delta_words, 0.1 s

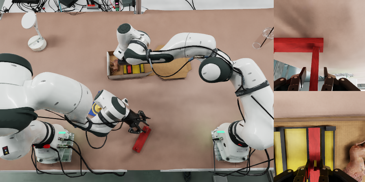R -69 999 579, 1 100 0, -100 1 -8, 22. L 38 955 120, 66 66 -36, 47 0 88, 40. Camera 1037, -1 94 34, 100 1 0

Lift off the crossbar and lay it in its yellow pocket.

R left 1 away 1 tipaway 0 close 22 L left 1 tipaway 0 close 1
